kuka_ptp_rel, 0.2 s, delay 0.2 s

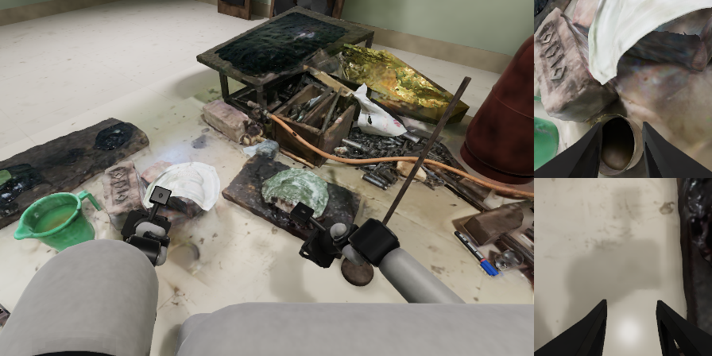R joints 14 34 -32 -134 -21 65 -37, 400 -39 133, 29 41 -86, 81 -58 0, 39. L joints 25 28 11 -117 -10 38 -6, 488 388 129, 74 29 -60, -5 -87 -48, 31. Torso joints 23. Base. Camera 62 61 741, 69 1 -72, 1 -100 0

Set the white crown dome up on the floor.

R: GRIP(40.4)
L: PTP_REL {A1 -1.38, A2 0.98, A3 -4.03, A4 2.11, A5 -5.88, A6 1.14, A7 4.31}
L: GRIP(32.6)
